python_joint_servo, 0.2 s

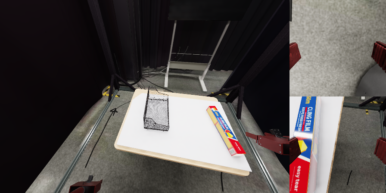R joints 108 -50 -52 -115 53 75 -7, 517 -609 131, 68 -3 -73, -4 -100 0, 92. L joints 74 90 -78 -82 8 46 -16, 356 398 -299, 31 -1 -95, 1 -100 2, 92. Base. Camera 289 1 673, 70 1 -71, 0 -100 -2
right.servo_j([1.891, -0.871, -0.899, -2.010, 0.930, 1.307, -0.127])
right.gripper.move(0.092)
left.servo_j([1.297, 1.567, -1.369, -1.432, 0.148, 0.799, -0.280])
left.gripper.move(0.092)
base.move(0.000, 0.000, 0.000)

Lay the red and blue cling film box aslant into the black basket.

base.move(0.009, 0.004, 0.007)
